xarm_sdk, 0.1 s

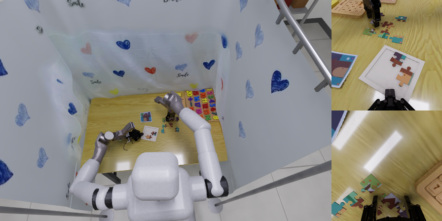R 561 -105 15, 2 1 -100, 67 -74 1, 50. L 454 113 13, 22 -81 -54, -97 -26 -1, 0. Camera -107 -37 1302, 50 -3 -87, -9 -100 -2
right.set_servo_cartesian([561.1, -105.1, 15.1, 179.7, -0.9, 42.0])
right.set_gripper_position(604)
left.set_servo_cartesian([454.4, 113.3, 13.0, -178.9, -57.5, -76.0])
left.set_gripper_position(0)

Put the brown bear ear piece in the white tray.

right.set_servo_cartesian([554.4, -110.3, 12.1, 179.6, -0.8, 41.9])
left.set_servo_cartesian([453.4, 114.3, 10.1, -179.3, -57.1, -75.5])
